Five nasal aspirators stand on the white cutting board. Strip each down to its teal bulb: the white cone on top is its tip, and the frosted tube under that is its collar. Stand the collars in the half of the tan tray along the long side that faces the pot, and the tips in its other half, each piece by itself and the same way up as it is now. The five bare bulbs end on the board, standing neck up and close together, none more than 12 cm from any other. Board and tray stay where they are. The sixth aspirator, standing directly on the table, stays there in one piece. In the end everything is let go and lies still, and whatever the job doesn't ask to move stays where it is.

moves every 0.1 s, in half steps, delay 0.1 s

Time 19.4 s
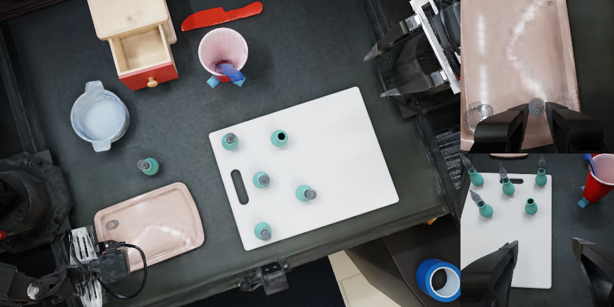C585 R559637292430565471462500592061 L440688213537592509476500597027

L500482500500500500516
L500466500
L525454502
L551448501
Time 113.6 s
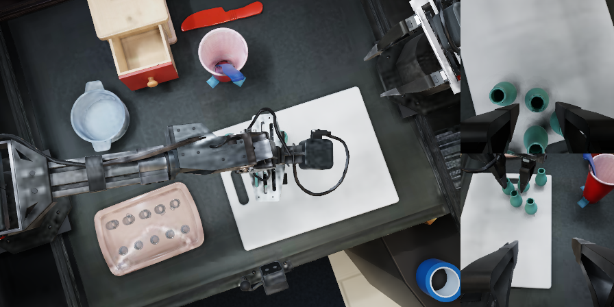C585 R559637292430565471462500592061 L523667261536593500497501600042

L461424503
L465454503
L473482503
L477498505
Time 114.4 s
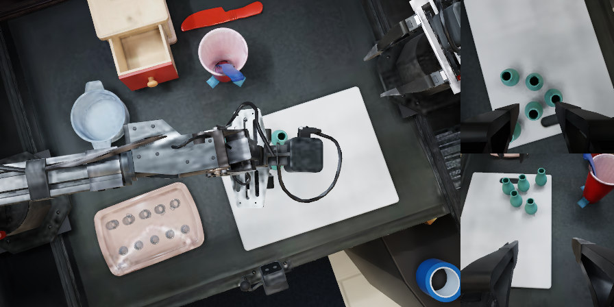C585 R559637292430565471462500592061 L516654260538593500498501600042

L494508511
L496510511
L497508509
L496508511
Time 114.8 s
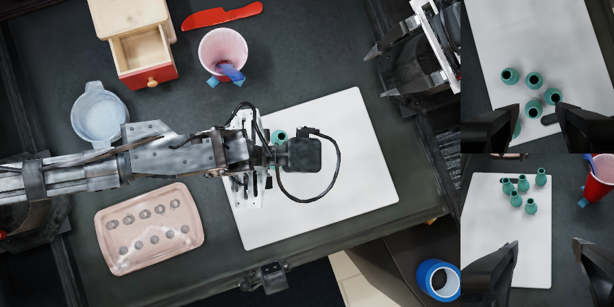C585 R559637292430565471462500592061 L515654260538593500498501600042

L497508508
L498506506
L500506500
L500506500
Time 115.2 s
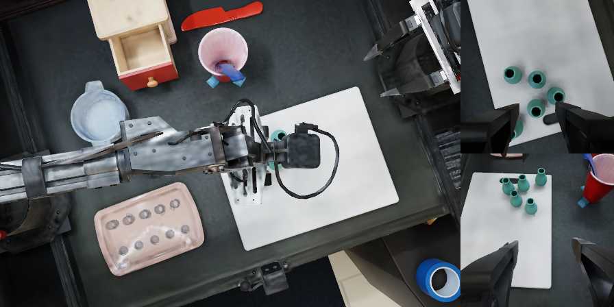C585 R559637292430565471462500592061 L515655261537593501497501600042

L500506500
L500504500
L500506500
hold
L500506500
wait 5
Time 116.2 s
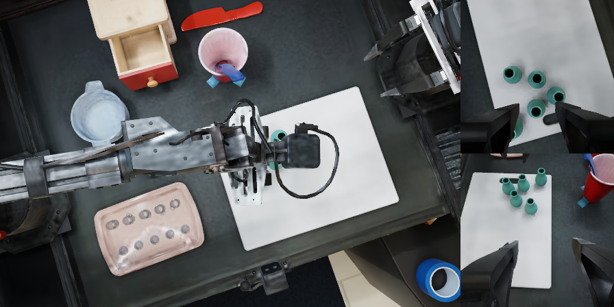C585 R559637292430565471462500592061 L515655261537593501497501600042

hold
hold
hold
hold
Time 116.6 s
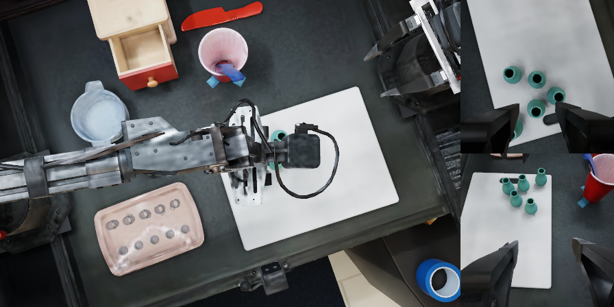C585 R559637292430565471462500592061 L515655261537593501497501600042

hold
hold
hold
hold
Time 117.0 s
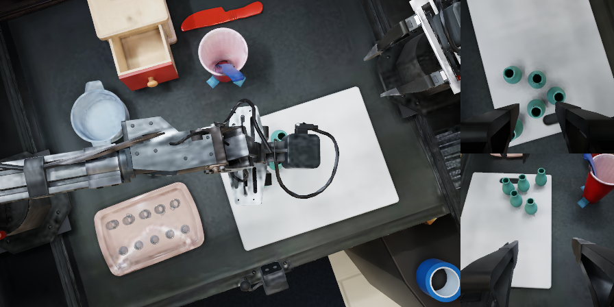C585 R559637292430565471462500592061 L515655261537593501497501600042

hold
hold
hold
hold
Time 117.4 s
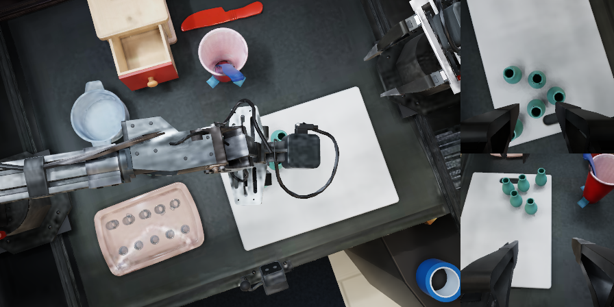C585 R559637292430565471462500592061 L515655261537593501497501600042

done
